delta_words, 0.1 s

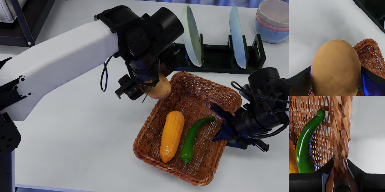R 176 634 338, -48 87 9, 78 47 -42, 9. L 18 538 441, 17 93 32, 79 -32 52, 60. Camera 711, -1 80 60, 100 1 0

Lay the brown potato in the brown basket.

R right 0 tipaway 0 close 9 L right 66 down 12 near 2 tipaway 1 cw 18 tipleft 1 close 40
